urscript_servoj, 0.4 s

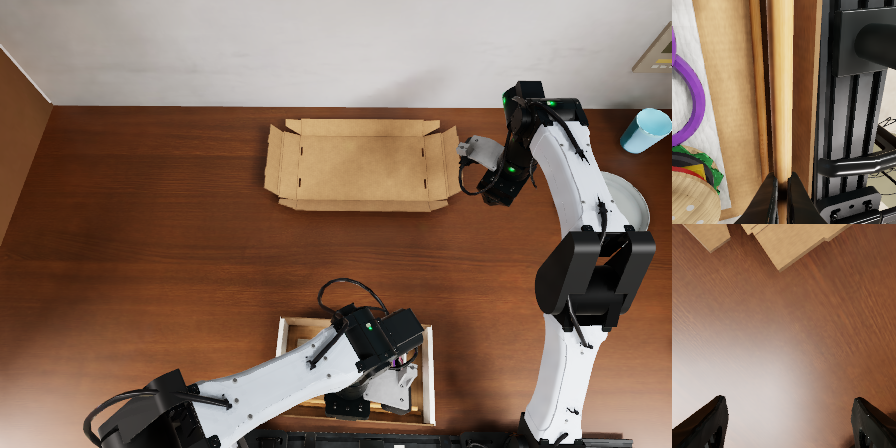R joints 1 134 126 -77 2 -54, 475 -249 109, 8 -3 -100, 82 -57 8, 62. L joints -58 88 58 -70 10 34, 80 50 94, -27 5 -96, -96 5 27, 6. Camera 42 55 868, 42 2 -91, 2 -100 -1
servoj([0.0211, 2.3420, 2.1994, -1.3503, 0.0385, -0.9487]) # right
rq_move(89) # right
servoj([-1.0190, 1.5424, 1.0139, -1.2163, 0.1831, 0.5993]) # left
rq_move(238) # left

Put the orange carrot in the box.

servoj([-0.0998, 2.3842, 2.2956, -1.3509, 0.0501, -1.0231]) # right
rq_move(92) # right
servoj([-1.0184, 1.5615, 1.0344, -1.2007, 0.1944, 0.5890]) # left
rq_move(255) # left
